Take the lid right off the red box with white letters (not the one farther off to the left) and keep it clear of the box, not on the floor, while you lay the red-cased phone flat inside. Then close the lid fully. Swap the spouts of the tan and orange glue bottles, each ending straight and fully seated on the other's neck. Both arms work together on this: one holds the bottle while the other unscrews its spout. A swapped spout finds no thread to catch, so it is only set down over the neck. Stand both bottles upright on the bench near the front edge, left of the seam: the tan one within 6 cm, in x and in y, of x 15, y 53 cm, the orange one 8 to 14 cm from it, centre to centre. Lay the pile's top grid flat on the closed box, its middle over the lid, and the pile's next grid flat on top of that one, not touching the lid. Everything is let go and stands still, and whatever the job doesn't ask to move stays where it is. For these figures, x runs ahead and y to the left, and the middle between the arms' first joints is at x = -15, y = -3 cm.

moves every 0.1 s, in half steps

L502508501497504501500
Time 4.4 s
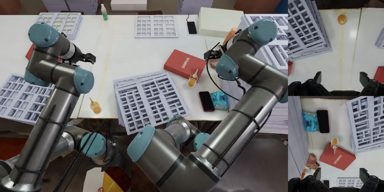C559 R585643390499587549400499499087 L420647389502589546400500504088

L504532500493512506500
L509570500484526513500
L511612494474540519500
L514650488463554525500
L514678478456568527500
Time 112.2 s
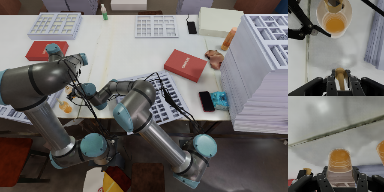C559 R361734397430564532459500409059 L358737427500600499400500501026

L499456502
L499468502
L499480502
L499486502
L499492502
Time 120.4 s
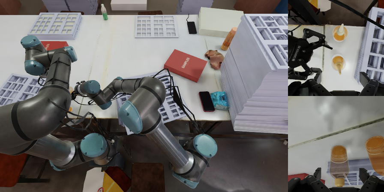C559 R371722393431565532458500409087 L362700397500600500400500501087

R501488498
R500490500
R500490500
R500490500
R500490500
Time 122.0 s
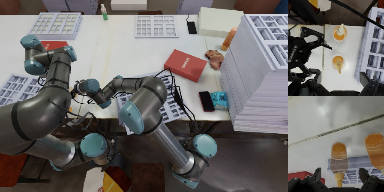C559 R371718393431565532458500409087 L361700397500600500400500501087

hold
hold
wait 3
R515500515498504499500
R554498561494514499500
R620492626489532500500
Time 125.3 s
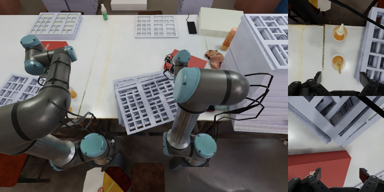C559 R551717447499583556413472541087 L361700397500600500400500501087

R558506477497518503500
R532504487497510501500
R516502494
R508502497
R505502498
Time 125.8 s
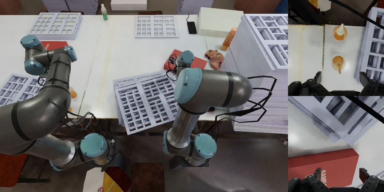C559 R556717445502584555416472546087 L361700397500600500400500501087

hold
hold
hold
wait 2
R563506531497516503500
R711520587492556509500
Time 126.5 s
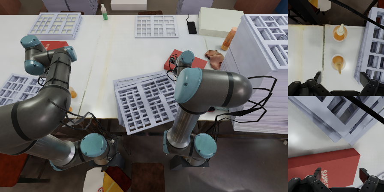C559 R559718446503584554417472548087 L361700397500600500400500501087

R706520587492556509500
R837536609487586514500
R773530579491570511500
R710524554493552510500
R704524538494550508500
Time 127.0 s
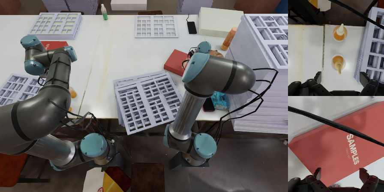C559 R597722459515587547440471575087 L361700397500600500400500501087

R640518524495534507500
R600512515498524506500
R561508509498514504500
R531504505499508502500
R514502504
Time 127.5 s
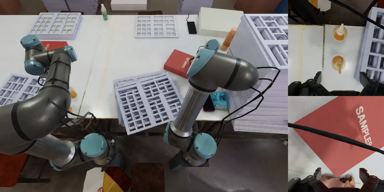C559 R611723461519588543450471582087 L361700397500600500400500501087

R506502502
hold
hold
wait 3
L509500519503502499500
L534498573507506499500
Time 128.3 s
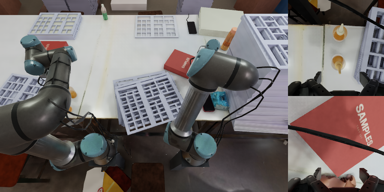C559 R612724461519588543451471582087 L361700397500600500400500501087

L580500657513512495500
L647504751519522491500
L634504724517518490500
L608504669514514493500
L667510714518520488500
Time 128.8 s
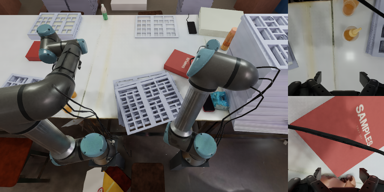C559 R612724461519588543451471582087 L377700425504600508400503509087

L634510663513516490500
L737518742520526485500
L699516691516520487500
L659514645511516490500
L753526686515522485500
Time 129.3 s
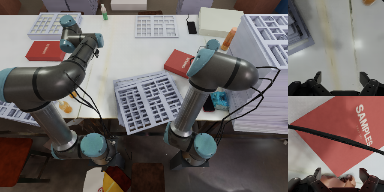C559 R612724461519588543451471582087 L403701454511598516402508519087

L706522644512518488500
L671520613509516489500
L782534648512524481500
L729528614511520485500
L690524591507516488500
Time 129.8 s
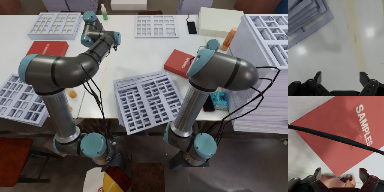C559 R612724461519588543451471582087 L436705475520596520405513530087

L804540608511524481500
L746534580507520483500
L704530562506516487500
L811546562509524480500
L749538544505520483500
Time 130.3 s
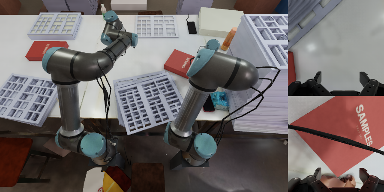C559 R612724461519588543451471582087 L472709487529593522410519540087

L704532532504516486500
L797548519504524480500
L735540510505518485500
L834558490503528477500
L763548485503522482500
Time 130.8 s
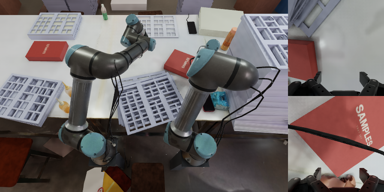C559 R612724461519588543451471582087 L507714491539590521416525549087

L699536484501516487500
L731544465500520485500
L743548452500520485500
L706540456499518487500
L675536458500514489500
